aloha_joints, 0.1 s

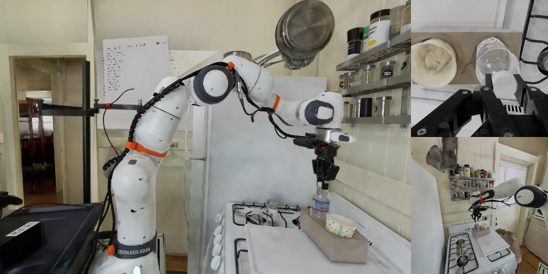R joints -1 23 4 -88 -1 110 15, 672 24 261, 0 -1 -100, 22 98 -1, 29. Camera 65 -615 491, 22 97 -9, 98 -21 4
[-0.017, 0.395, 0.062, -1.537, -0.025, 1.924, 0.254, 0.33]

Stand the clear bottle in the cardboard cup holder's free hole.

[-0.017, 0.395, 0.062, -1.537, -0.025, 1.924, 0.254, 0.63]
